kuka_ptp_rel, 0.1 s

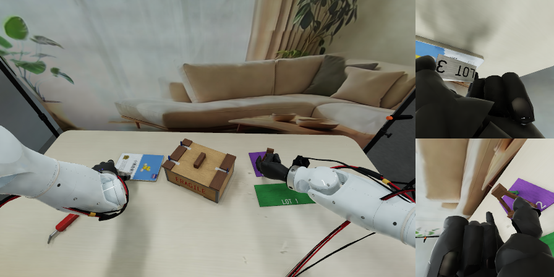R joints -43 -34 10 -78 -132 8 -16, 575 -255 112, 80 -26 -54, -32 -95 -2, 55, tips -20 -119 200, -17 -185 197, -20 -127 109, -5 -129 101, 11 -125 93. L joints -2 -61 71 -84 -88 26 62, 523 368 57, 46 -19 -87, 43 90 3, 67, tips -45 90 193, -40 170 192, -33 122 110, -15 126 104, -3 128 97. Camera 82 -11 704, 72 1 -70, 0 -100 -1

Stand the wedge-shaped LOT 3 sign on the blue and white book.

R: GRIP(58.3)
L: PTP_REL {A1 1.56, A2 -1.09, A3 -2.35, A4 3.31, A5 -4.07, A6 1.87, A7 1.10}
L: GRIP(52.2)
